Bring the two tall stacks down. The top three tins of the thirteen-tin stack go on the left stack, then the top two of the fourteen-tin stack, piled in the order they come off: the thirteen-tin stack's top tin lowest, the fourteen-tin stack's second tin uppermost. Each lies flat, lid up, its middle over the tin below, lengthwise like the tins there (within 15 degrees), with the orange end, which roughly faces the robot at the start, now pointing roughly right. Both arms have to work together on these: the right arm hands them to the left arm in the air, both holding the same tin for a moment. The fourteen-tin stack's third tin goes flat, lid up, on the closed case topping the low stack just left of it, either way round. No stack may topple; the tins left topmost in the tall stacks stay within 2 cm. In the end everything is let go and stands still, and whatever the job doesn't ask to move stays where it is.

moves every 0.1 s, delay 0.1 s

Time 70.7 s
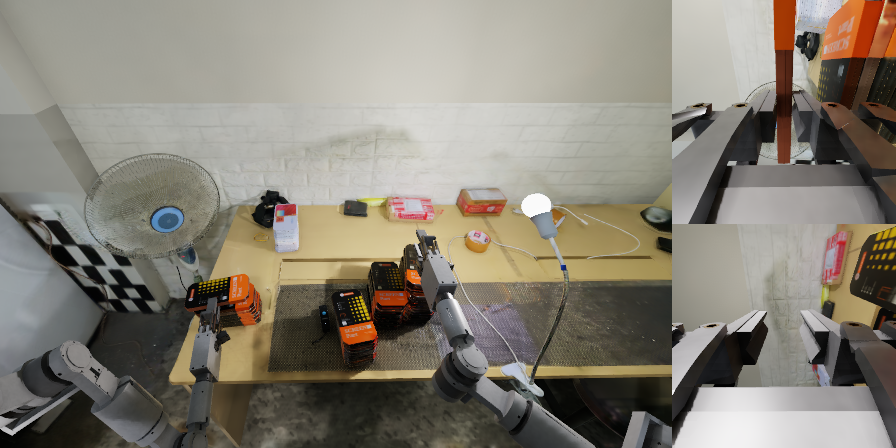C541 R563643401504518598497598482033e613646266 L409688378480500598505600501014e382630306 E500541

R532537520478512503500e473496528
R517537511479507503500e475495525
R505535504480504504500e478494521
R497530499482501504500e480494519
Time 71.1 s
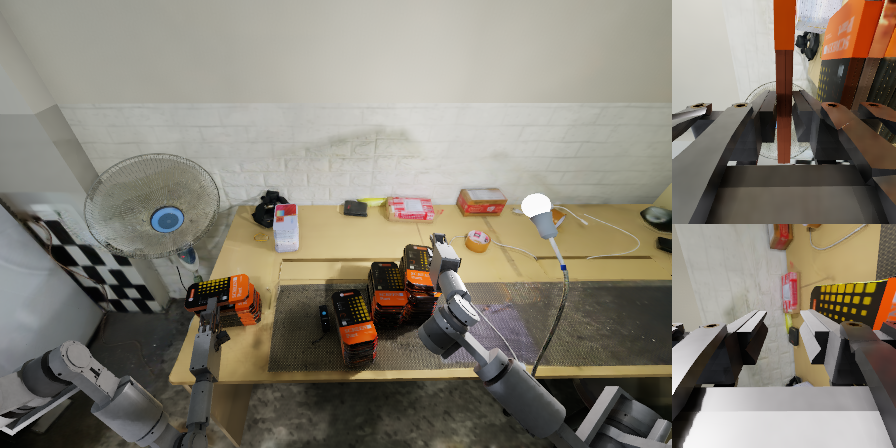C541 R573659407515547587490588453033e603644275 L409688378481500598505600501014e382630306 E500541

R492523497485499504500e484494515
R491517497489498503500e489495511
R493509498494499502500e493497507
R497503499e497499503
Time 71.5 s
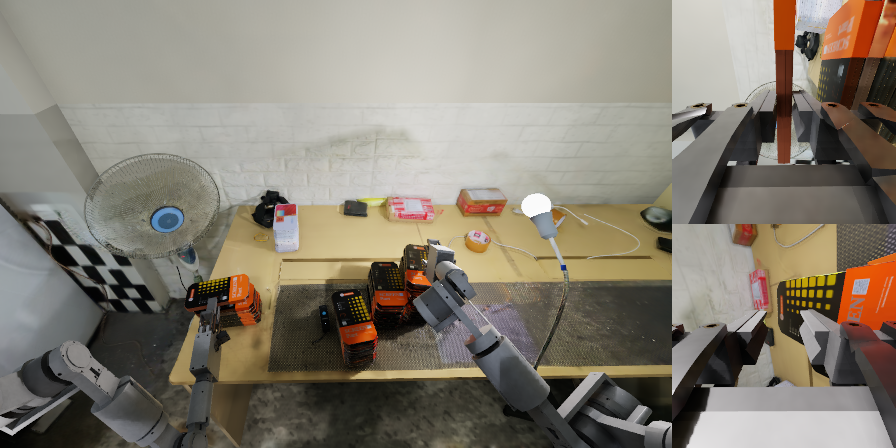C541 R570667406512561578488579440033e598643280 L409688378480500598505600501014e382630306 E500541

hold
hold
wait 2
R500503499 L500502500
R500506499 L500504500
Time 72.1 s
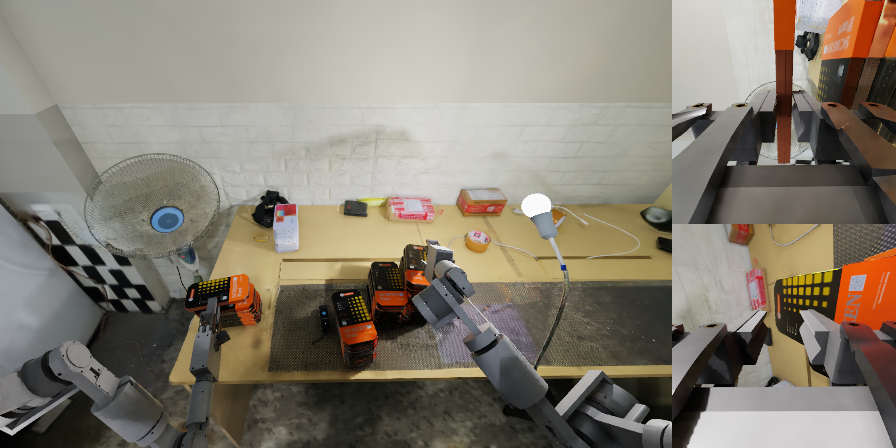C541 R570667406512562578488578439033e597642281 L408688378480499598504600502014e382630306 E500541

R500507500 L500504500
R500505500e488500492 L500503500
R501504500500501500500e486500491 L500503500
R499505499 L500504500
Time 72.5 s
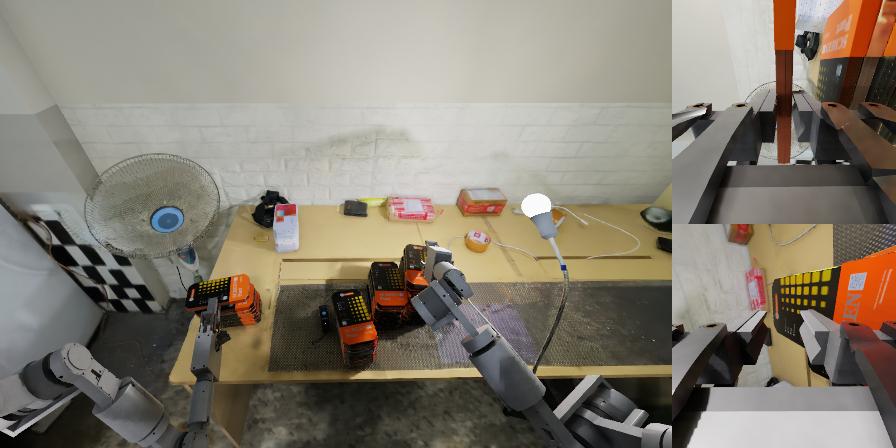C541 R569669406512562578488579440033e595643279 L409689378480499598504600502014e383630305 E500541

R500505500 L500504500
R500504500 L500503500
R500504500 L500503500
R500502500e493499497
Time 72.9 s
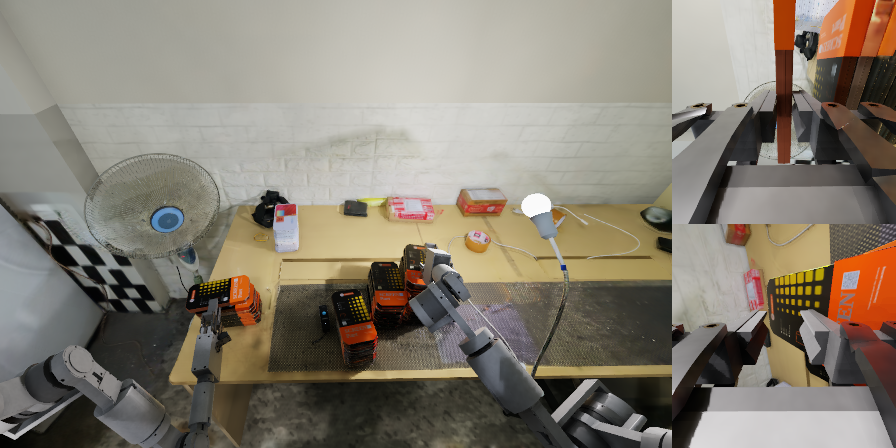C541 R569671406512562578487579440033e594643278 L409690378480499598504600502014e383631304 E500541

R500502499e493499496 L500502500
R500502498 L500502500
R500502498 L500502500
L500503500
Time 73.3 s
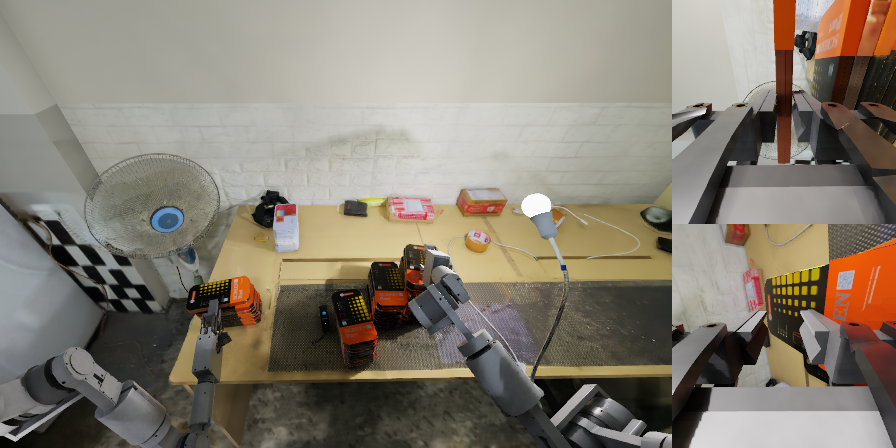C541 R569672406512562578487579439033e593643276 L409691378480499598504600502014e384631303 E500541

R500501499 L500503500
R500501499 L500502499
hold
R500501499 L500502500
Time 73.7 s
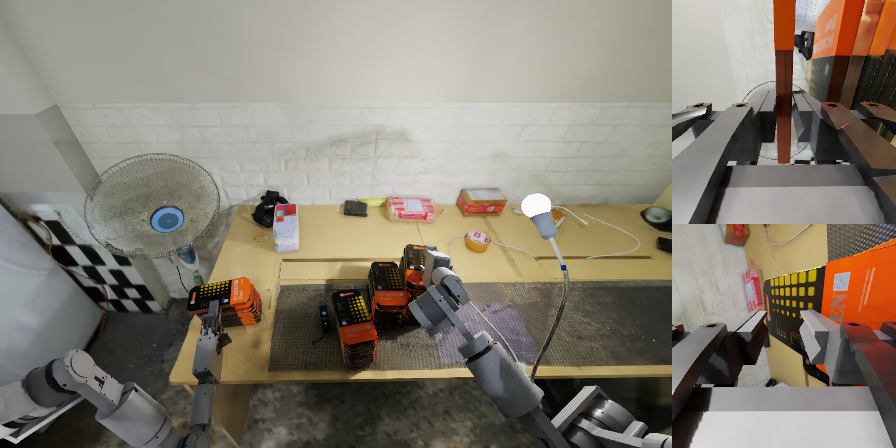C541 R569672406513562578487579440033e593643276 L409692378480499598504600502014e384632303 E500541

R500501499 L500502500
R500501498 L500502500
R499502498 L500502500
R499502499 L500503500
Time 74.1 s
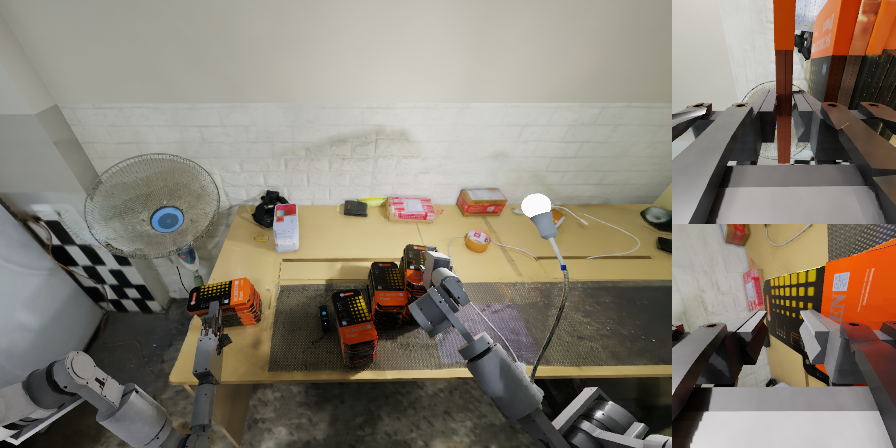C541 R569672405512561578487579440033e593643275 L408693378480499598504600502014e385632302 E500541

R500502499 L500503500
R500502498 L500502500
hold
hold
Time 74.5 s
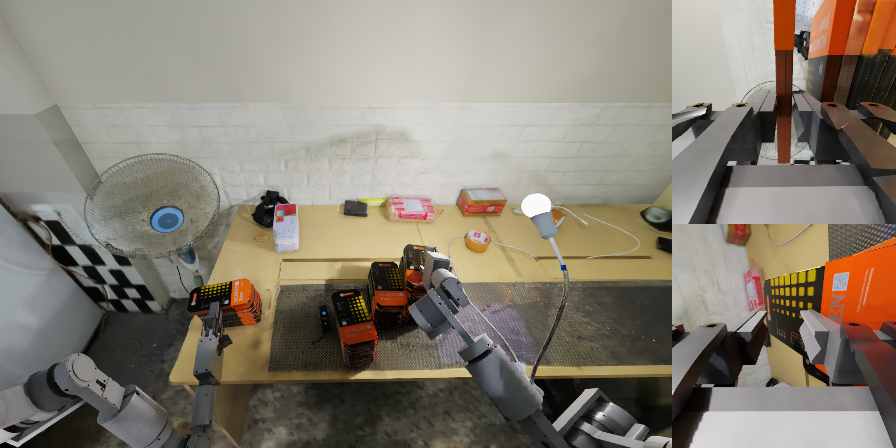C541 R569672405512561578487579441033e593643275 L409694378480499598504600502014e386633301 E500541

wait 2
R500500498 L500505500
R500500497 L501509500500501501490
R500500496 L502511499
R499500496 L501511500500501500490
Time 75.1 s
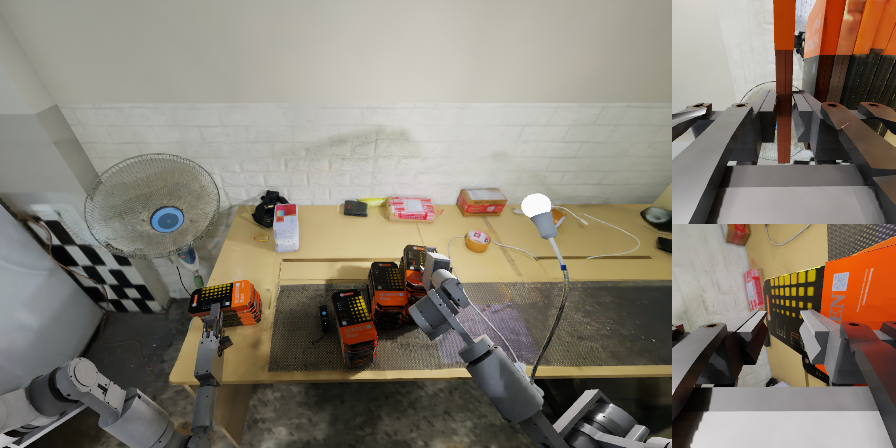C541 R569672404512561578487579440033e593643274 L409697378481499598504600502014e387634299 E500541

R499501495 L501511500500502500490
R500501495 L501511499
R500500495 L501509499
R500500495 L501507500
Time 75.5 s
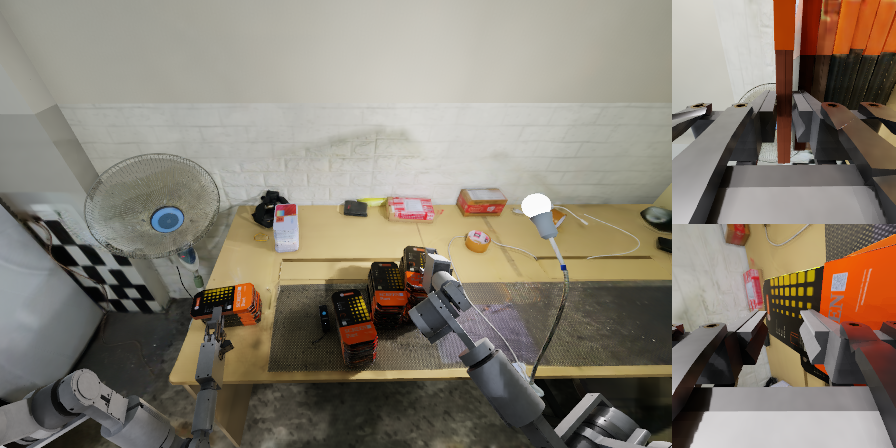C541 R568672403512561578487579440033e593643273 L409701378483499598504600502014e389636296 E500541

R499501496 L500503500500500500520
R499500496 L500501499500500500520
R500500495 L500500500500500500519
R500501495 L500500500500500500505
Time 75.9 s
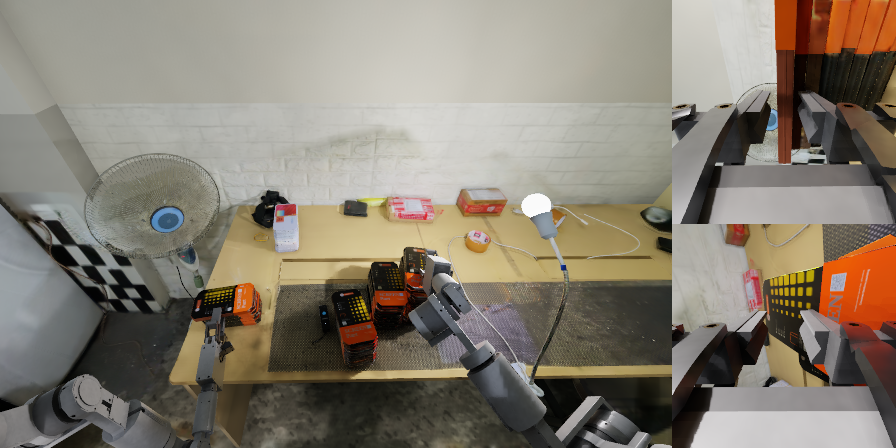C541 R568672401512561578487579440033e593644272 L409702378483499598504600502033e390636294 E500541

R500500495
R499500495
R499501495 L501500495
R500500496e504500502 L502499489
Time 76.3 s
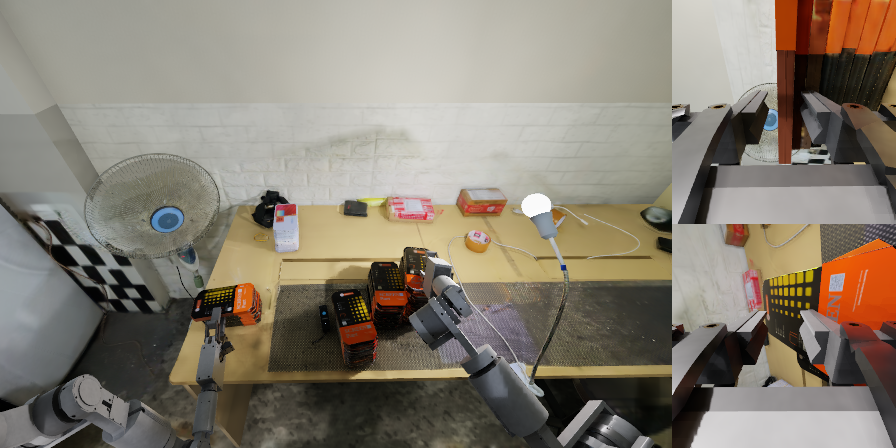C541 R568672399512561578487579440033e593644270 L409702377483498598504600502033e390637294 E500541

R500500495e504500502 L503499486
R500501495 L503499486
R499501495 L503498487
R499500495 L502497488
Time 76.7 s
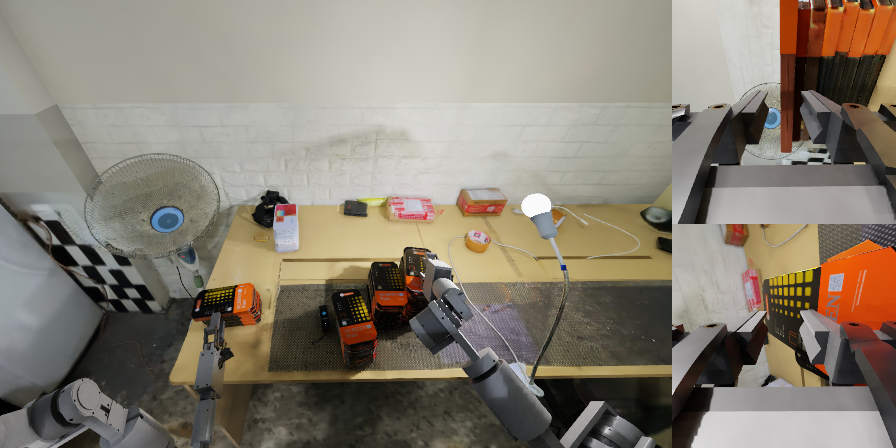C541 R567671398512561578487579440033e594644269 L410701372483499598504600502033e390637293 E500541

R500500496 L501492494
R500501497 L501487499
R500501497 L501485502
R500500498 L500491501
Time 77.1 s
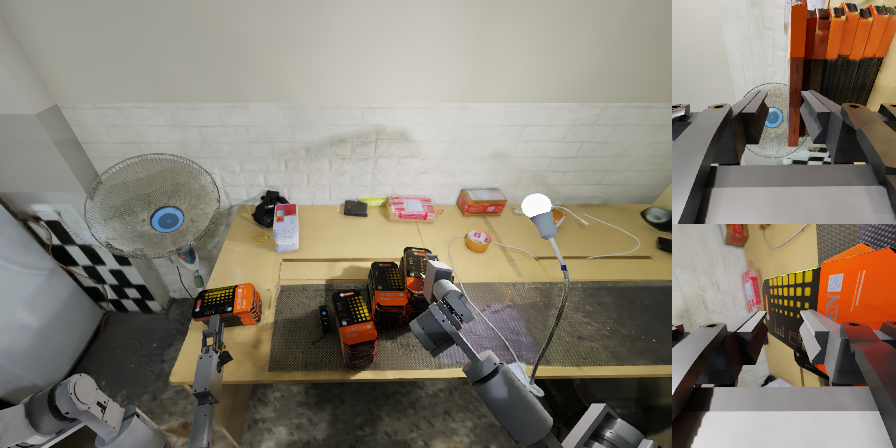C541 R567671396512561578487579440033e594644269 L411698369483499599504600501033e388636295 E500541

R500500497e504500503 L499497506
R500500496e504500502 L498499510
R499501495 L498499512
R500500495 L498499513
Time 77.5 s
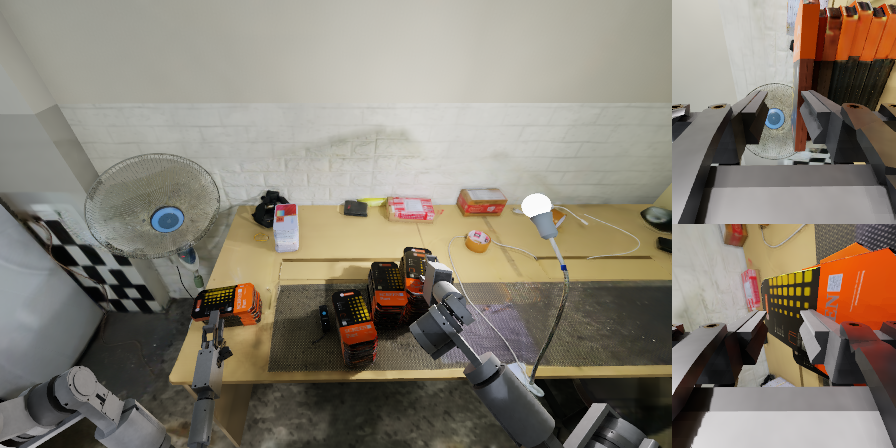C541 R567671395512561578487579440033e595645268 L410697373483499599504600502033e387635298 E500541

R500500495 L498499513
R500501495 L498500512
R500500496 L498500512
R500500495 L498499513
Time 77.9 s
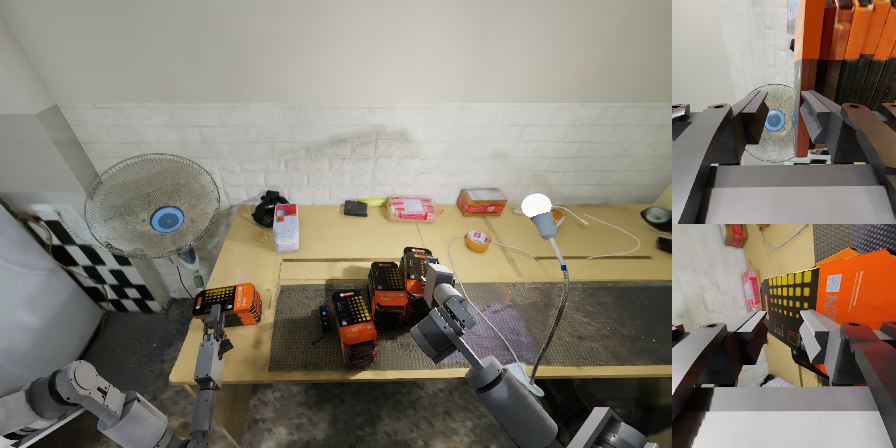C541 R567671393512561578487579440033e595645267 L410697378483499599503600502033e387634300 E500541

R499500495 L498499510
R499501495e504500502 L499500506
R497490481e502501494 L502490489
R495480466 L504479474
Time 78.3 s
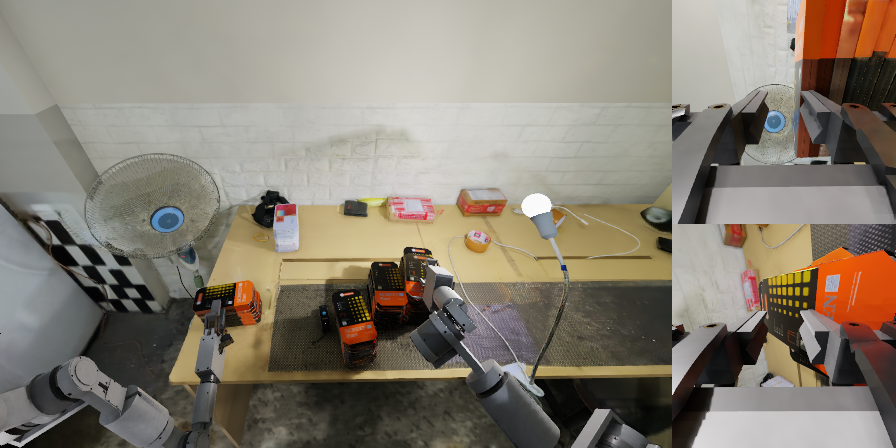C541 R566670389512562578487579440033e595645264 L410695379483499599504600502033e385633301 E500541

R493476461 L505474469
R493476461 L504474469
R496486477e501500496 L502485482
R499497493e505501506 L500496496
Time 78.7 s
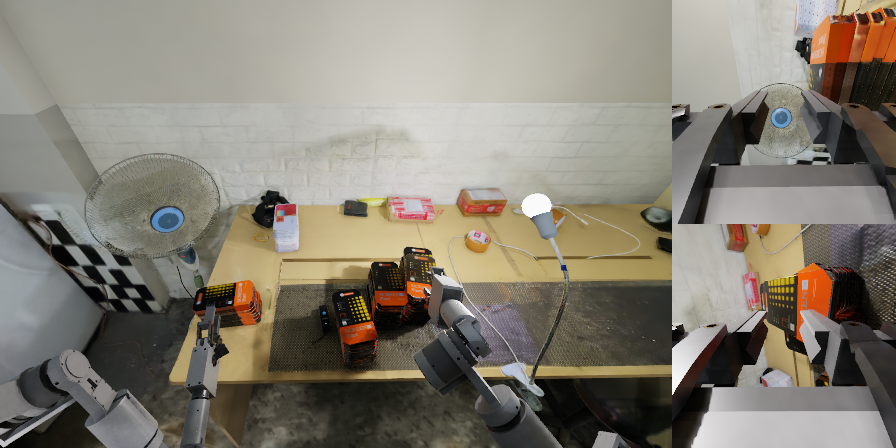C541 R563662374512562577487578439033e594645257 L411686367483499599504600502033e382631303 E500541

R502500500
hold
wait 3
R499504498505501498500 L503498500500501500500
R499508495511501497500 L506497500500503500500
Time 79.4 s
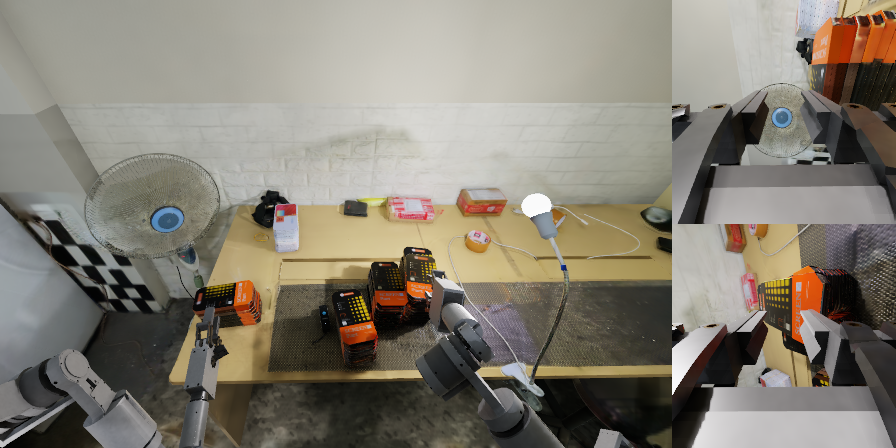C541 R563661375513559580487581443033e598646256 L412686367483499599504600502033e381631303 E500541

R499512493513500496500e531503482 L507496500500503500500
R499511493513500496500e531502488 L507495501500503500500
R499510494513499496500 L507495501
R499510494513499496500 L506496501500503500500
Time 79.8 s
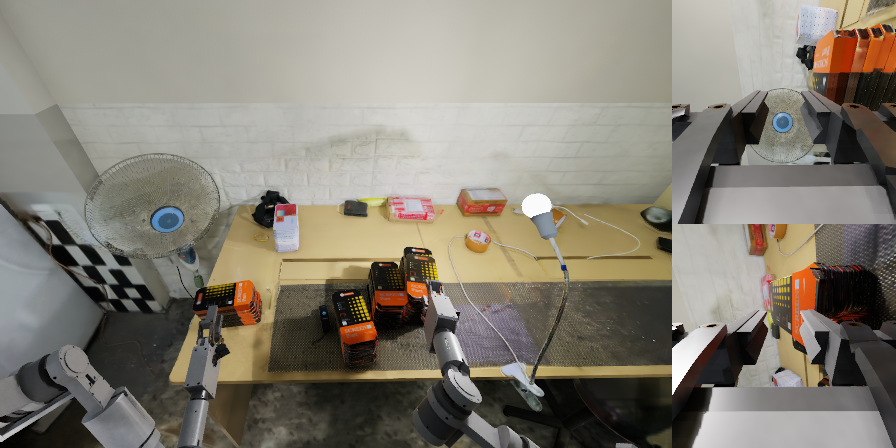C541 R563666372516542589489591459033e607647251 L414684368487499599504600502033e381630305 E500541

R499510494513500496500 L507496500500503500500
R498510494513500496500 L506496500500503500500
R498509494513500496500 L507496501500503500500
R498509494513500496500 L507495501500503500500
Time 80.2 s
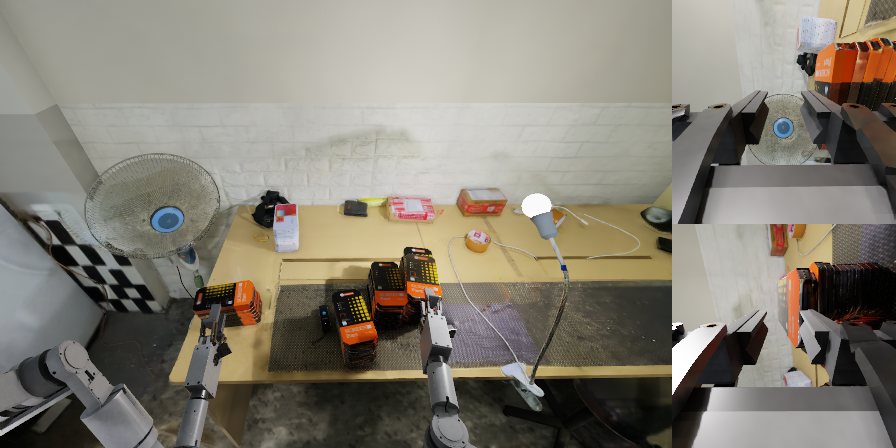C541 R562672369518524595493597477033e612647250 L417682368492499600504600501033e380629306 E500541

R499509496512500496500 L507495500500503500500
R499509497511500496500 L507496500
R500508502506500498500 L507496501500503500500
R500508506 L506495501500503500500
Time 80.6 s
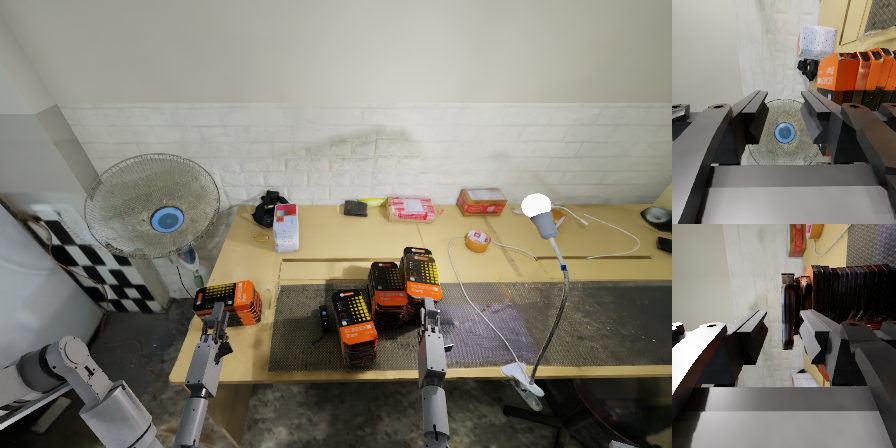C541 R563676368519510598497600491033e612647252 L420680368496499600504600501033e380628308 E500541

R501506510 L506495500500503500500
R503503512 L507496500500503500500
R503501513 L506496501500503501500
R503501512 L507496501500503500500
